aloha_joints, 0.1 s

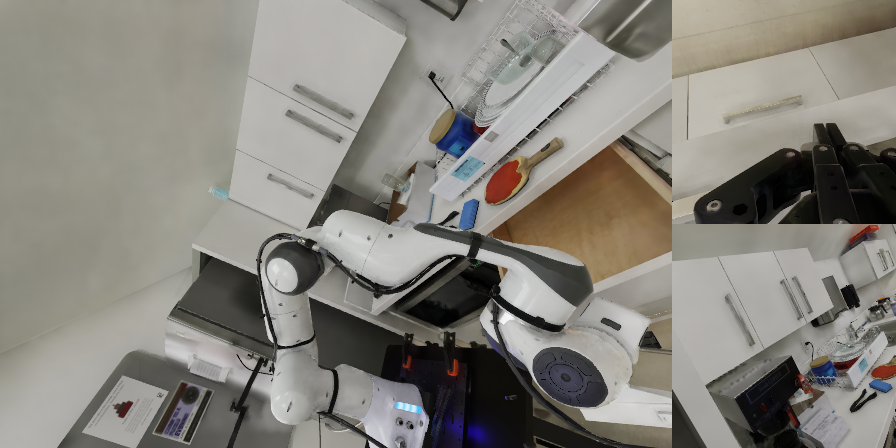R joints -40 57 -27 -116 84 124 -142, 245 -396 -127, 44 31 -85, -17 95 25, 4. Camera 4 -774 540, 48 86 -14, 30 -31 -90
[-0.696, 0.994, -0.476, -2.018, 1.463, 2.169, -2.471, 0.05]

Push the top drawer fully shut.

[-0.637, 0.982, -0.445, -2.008, 1.498, 2.211, -2.403, 0.04]
